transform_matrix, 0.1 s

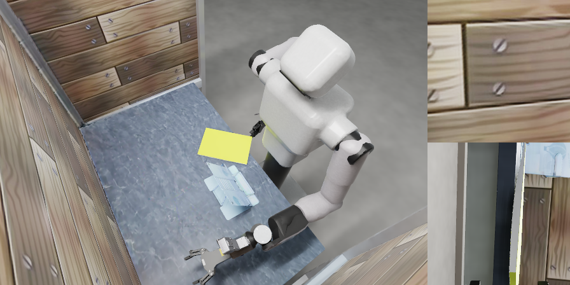R 1 -205 5, 97 22 -12, 12 3 99, 43. L 570 218 136, 95 -14 -27, -14 -99 2, 70. Camera 570 357 1075, -29 -48 -83, -86 51 0
right matrix: -0.223 0.119 0.968 0.001 0.975 0.031 0.221 -0.205 -0.004 0.992 -0.123 0.005; gripper: 0.043
left matrix: 0.270 -0.140 0.952 0.570 -0.020 -0.990 -0.140 0.218 0.963 0.019 -0.270 0.136; gripper: 0.070

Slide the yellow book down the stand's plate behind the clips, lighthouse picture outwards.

right matrix: -0.229 0.081 0.970 0.009 0.973 0.020 0.228 -0.202 -0.001 0.996 -0.084 0.004; gripper: 0.044
